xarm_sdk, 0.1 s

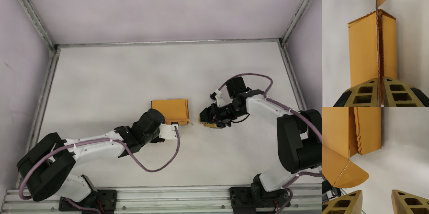R 267 -127 72, 0 70 -71, 0 -71 -70, 30. L 264 28 87, 61 -43 -67, -75 -4 -66, 1. Camera -141 21 943, 49 2 -87, -1 -100 -3
right.set_servo_cartesian([266.8, -126.6, 72.1, -135.6, 0.1, 0.0])
right.set_gripper_position(271)
left.set_servo_cartesian([264.4, 28.5, 86.9, -135.3, -20.2, -106.2])
left.set_gripper_position(12)

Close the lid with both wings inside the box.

right.set_servo_cartesian([266.8, -126.6, 72.0, -135.7, 0.2, 0.0])
right.set_gripper_position(277)
left.set_servo_cartesian([263.4, 29.1, 73.8, -136.8, -19.1, -105.7])
left.set_gripper_position(1)
